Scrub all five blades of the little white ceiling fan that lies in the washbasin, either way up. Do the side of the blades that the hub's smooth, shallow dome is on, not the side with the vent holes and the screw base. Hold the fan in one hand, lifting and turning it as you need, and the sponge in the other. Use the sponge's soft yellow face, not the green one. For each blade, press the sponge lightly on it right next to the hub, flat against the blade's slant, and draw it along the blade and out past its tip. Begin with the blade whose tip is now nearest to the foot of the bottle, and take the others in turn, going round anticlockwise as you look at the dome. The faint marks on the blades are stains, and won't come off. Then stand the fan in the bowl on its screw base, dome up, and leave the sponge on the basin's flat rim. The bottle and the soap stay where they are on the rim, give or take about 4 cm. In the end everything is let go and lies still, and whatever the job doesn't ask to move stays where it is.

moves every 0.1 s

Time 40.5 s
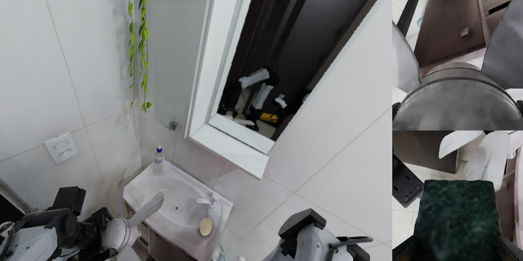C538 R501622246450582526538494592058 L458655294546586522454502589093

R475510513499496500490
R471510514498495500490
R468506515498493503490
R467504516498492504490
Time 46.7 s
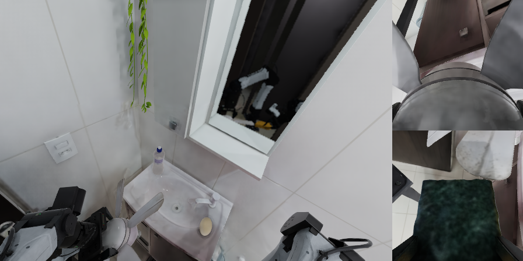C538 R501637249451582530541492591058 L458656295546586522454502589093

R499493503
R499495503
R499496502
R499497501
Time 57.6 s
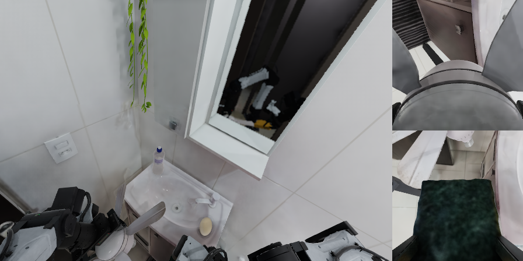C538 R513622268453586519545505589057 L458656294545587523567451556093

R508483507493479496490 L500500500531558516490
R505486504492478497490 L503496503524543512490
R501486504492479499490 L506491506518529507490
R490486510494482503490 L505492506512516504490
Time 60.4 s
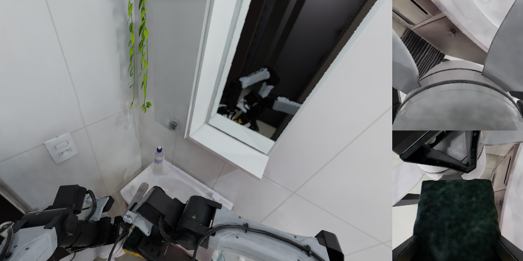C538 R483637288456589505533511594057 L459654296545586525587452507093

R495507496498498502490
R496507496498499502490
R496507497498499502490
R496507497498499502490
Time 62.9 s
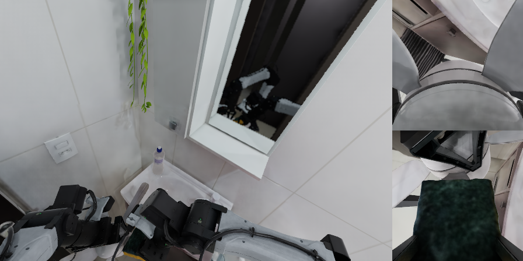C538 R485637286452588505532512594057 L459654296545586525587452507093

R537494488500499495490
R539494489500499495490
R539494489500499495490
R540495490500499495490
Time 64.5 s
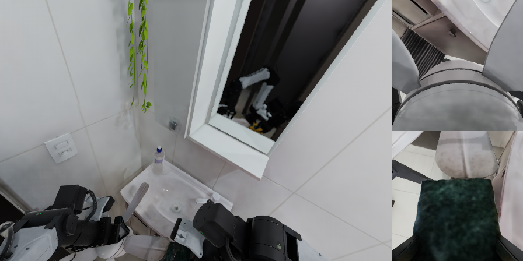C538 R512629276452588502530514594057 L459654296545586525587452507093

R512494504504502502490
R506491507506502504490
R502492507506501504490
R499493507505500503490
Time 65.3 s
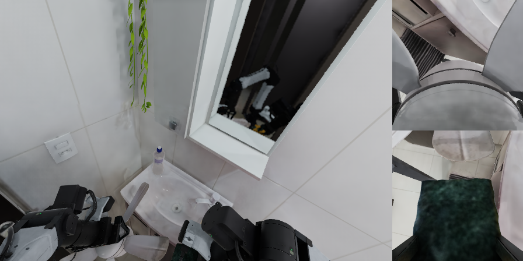C538 R516629275452588503531514594057 L459654296545586525587452507093

R496493508505500504490
R495494507504501503490
R495494505503500503490
R496495504502500502490
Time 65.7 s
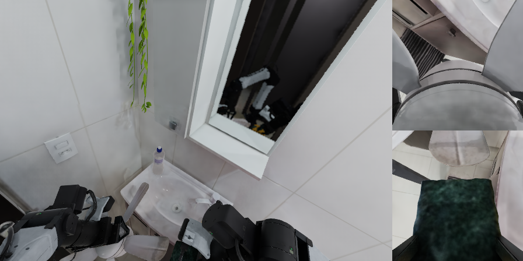C538 R516628276451587505531512594057 L459654296545586525587452507093

R497495502
R498496501
R499496501
R499498500
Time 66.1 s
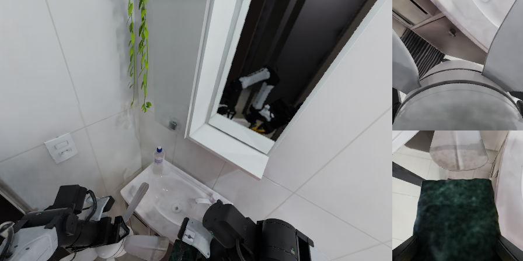C538 R515627277450586506531512594057 L459654296545586525587452507093

hold
hold
hold
R505492507502501495490 L500500500507513504490
R510484515503501490490 L500500500515527508490
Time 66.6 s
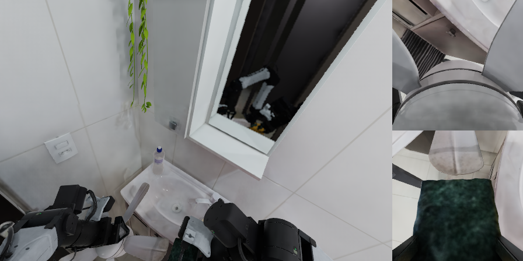C538 R515624278449586508531510594057 L459654295545586525588453502093

R510477522504503487490 L500500500524545513490
R510482524502504484490 L500500500531557517490
R508486523501507483490 L500500500532559518490
R507486525500509484490 L500500500531557517490
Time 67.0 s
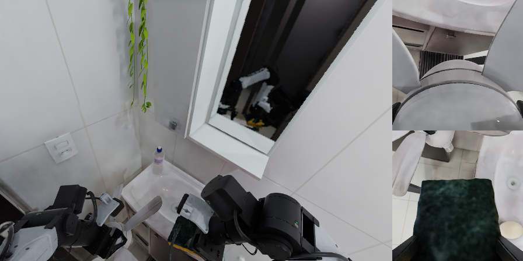C538 R513614288457589516538502592057 L459654295546585525582471451093

R496491524501509487490 L506500499523543512490
R487497524502509491490 L511499497515530507490
R486504518501508492490 L511499497508518503490
R479510509501506496490 L510499497505512501490
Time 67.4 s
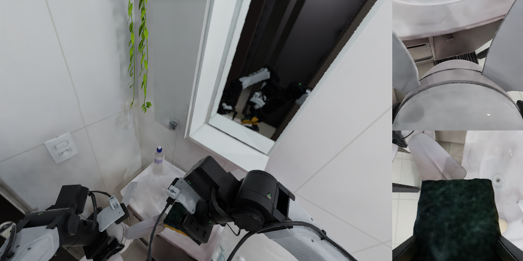C538 R508612296466592521545496589057 L460654295546585525567484427093

R470514504501504499490 L507500497503508500490
R462520501500503501490 L505500497502505500490
R460527501499503500490 L504500497502504500490
R460533500498503499490 L504500497501504500490
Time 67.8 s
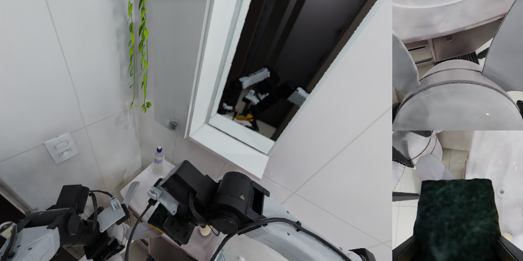C538 R497616295464591522544496589057 L461654295547585525565486426093

R462533500498503498490 L504500497501504500490
R463534499498503498490 L504501497501503500490
R465535497499502497490 L503501497
R469535496499502497490 L502502497
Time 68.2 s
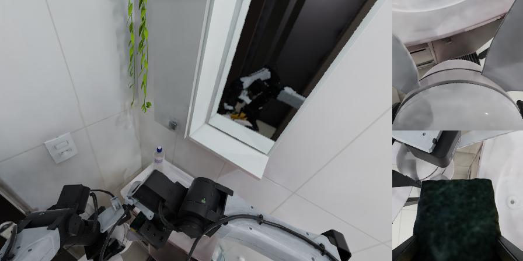C538 R485623295464591521544497590057 L461653295548584525563487423093

R480528497499502497490 L501503497
R488527497499502497490 L501504497
R494528497499502496490 L501503498
R495531495498501495490 L500502499
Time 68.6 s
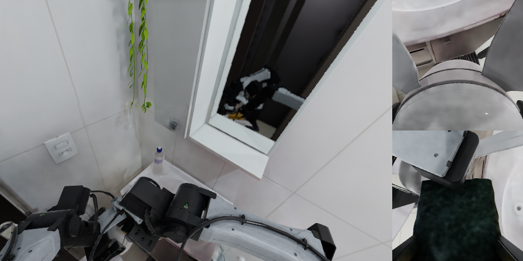C538 R480628294464591521544497590057 L462654294548584524563487423093

R496531495498501494490
R499528495498501494490
R503525494498500494490
R505524494498500494490
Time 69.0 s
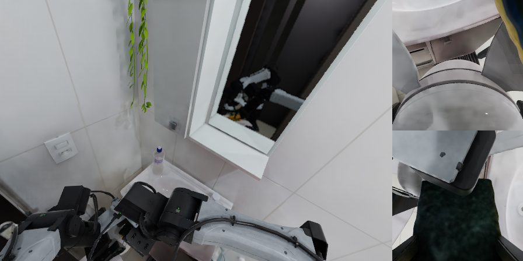C538 R479632293465591520544497590057 L462654294548584524563487423093

R507525494498500494490
R507524493498500494490
R507523493498499494490
R506519494498499495490
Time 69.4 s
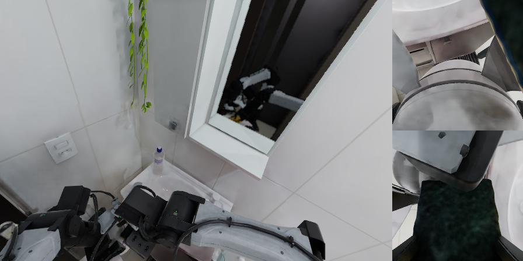C538 R479635293466592519543497590057 L462654294548584524563487423093

R506516494499500495490
R506515494499500495490
R506514495499500495490
R507514496499500495490
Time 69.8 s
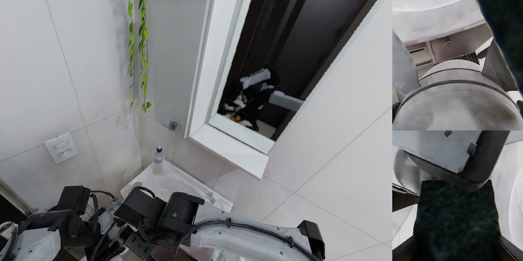C538 R479636292466592519543497590057 L462654294548584524563487423093

R507514496499500495490
R506512497499500496490
R503508498499501497490
R502505499
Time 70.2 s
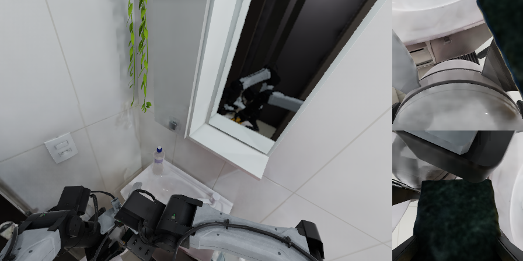C538 R480638292468593519543497590057 L462654294548584524563487423093

R502504499
R502504499
R502504499
R502503499
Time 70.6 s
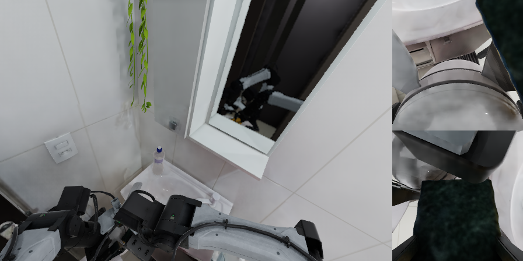C538 R480638292469593519544497590057 L462654294548584524563487423093

R503503499
R503502499
R503502499
R503502499
R503502499
R502502499
R502502499
R502501500
R502501500
R506500499499499498490
R512499498499498497490
R518495497499498497490
R524492497498498497490
R532489496498497497490
R538486495498497496490
R543486495498498496490
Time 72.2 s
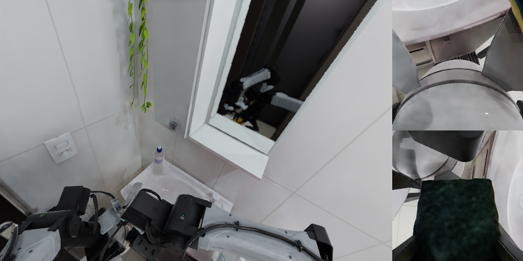C538 R483636291467593519543497590057 L462654294548585524563487423093

R544487495497498495490
R543488495497497496490
R543489494497497496490
R543490493497497497490
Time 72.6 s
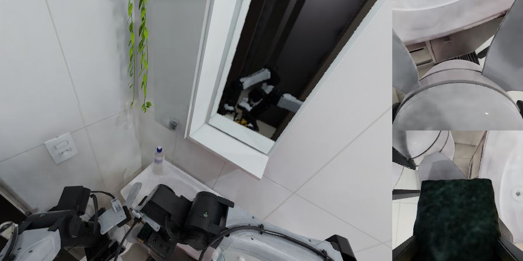C538 R493631292466592519543497590057 L462654294548585524563487423093

R544491492497497498490
R544492492497498498490
R544493492497498498490
R535497492497497496490
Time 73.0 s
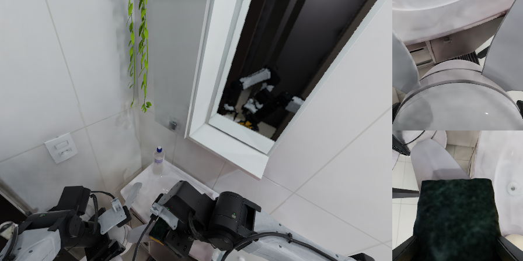C538 R501627292463591520543498590057 L462654294548585524563487423093

R533498491497497496490
R531499491497497497490
R532499492497498498490
R528499491497498497490
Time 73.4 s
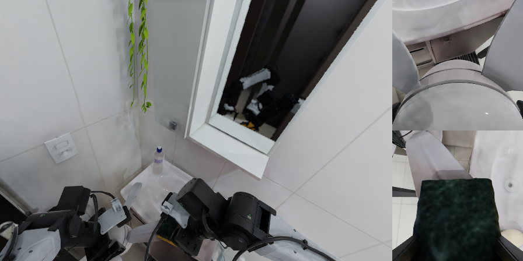C538 R506626293461590520544499590057 L462654294548585524563487423093

R525500491497498496490
R523501492497499496490
R524499494498500497490
R524499494
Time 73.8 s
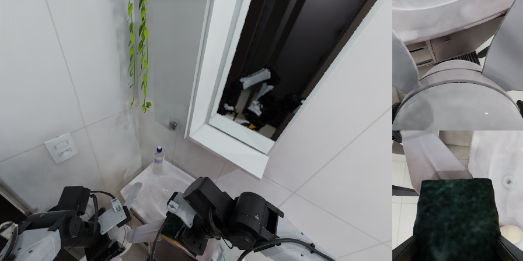C538 R509625293461590520544500590057 L462654294547585524563487423093

R523499494499500498490
R521499494
R514496496
R505490500503499504490
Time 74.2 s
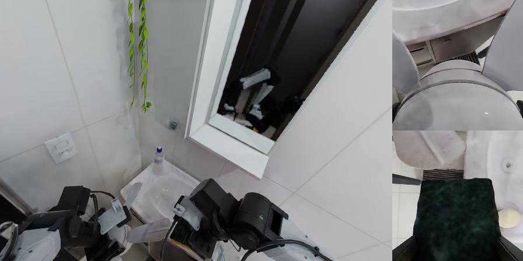C538 R516628291469593517545499589057 L462654294548585524563487423093

R501489501504499506490
R499488501504499506490
R499489502503499506490
R498489502503499506490
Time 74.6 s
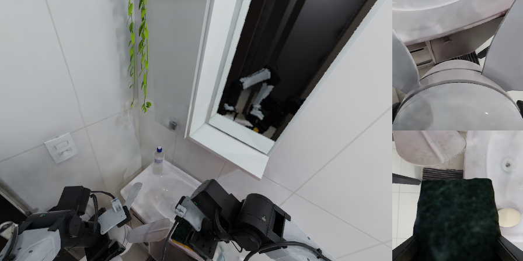C538 R517627291468593517545499589057 L462654294548584524562487423093

R498489502503499506490
R496491501502499505490
R495493501501499504490
R495495501501499503490
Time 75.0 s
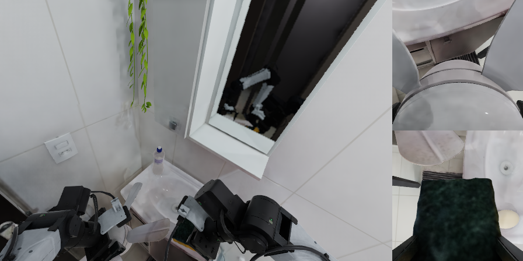C538 R517626291466592518545499589057 L462654294548584524562487423093

R495495502
R496495502
R496495502
R497497502
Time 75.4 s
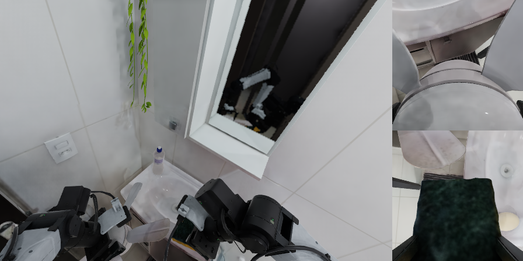C538 R516625291464591519544499590057 L462654294548584524563487423093

R498499502
hold
hold
hold
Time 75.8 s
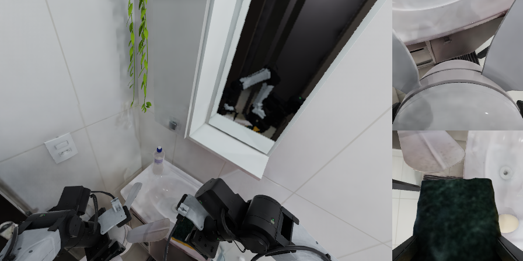C538 R516625292463591519544499590057 L462654294548584524563487423093

hold
R502496500498494499490 L500500501505510503490
R503492500496488499490 L500500500511520506490
R504487503496486499490 L500500500518533510490
R505488502495485497490 L500501500523542513490
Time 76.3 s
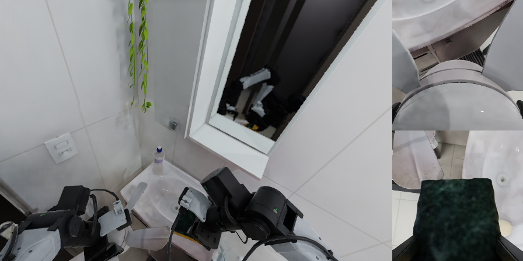C538 R516620295460590518539499592057 L462654294548584524549497413093

R505490502494485497490 L500501500526548514490
R506491502494485497490 L500501499528551515490
R505491503494484497490 L500501499526548514490
R504492502494483498490 L500502498524544513490
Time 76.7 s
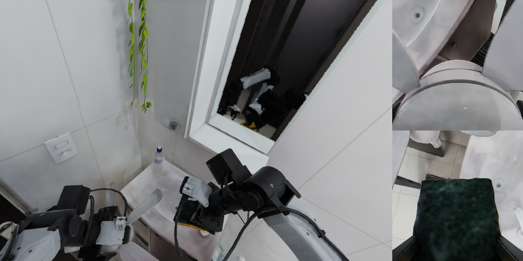C538 R516615301459590513529500596057 L461654294548584524506524403093

R502493505493483498490 L503501498519533512490
R502495506493484498490 L506501497515524511490
R493500511495489498490 L508500497513516510490
R486504514497494498490 L508500495512512511490
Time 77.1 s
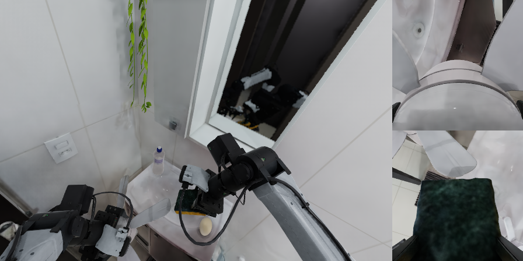C538 R515613308459591507519500598057 L464652295548584526483538409093

R475512505497498499490 L503503493508508510490
R465516500 L499506494504505508490
R460519494499502500490 L496509495502503506490
R461526493497504499490 L496509495501503506490
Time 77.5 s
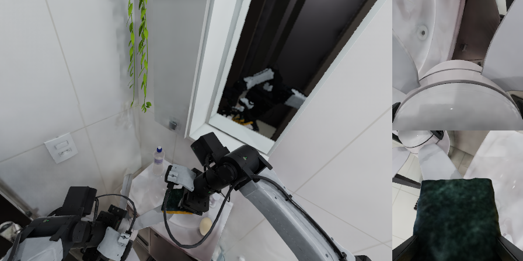C538 R504615308456590506514500599057 L465651295546584529478542412093

R462530494497506498490 L497509495501502505490
R462530495497505498490 L497509494501502505490
R463532493497504497490 L498507495501502504490
R465533492497504497490 L498502498501502503490
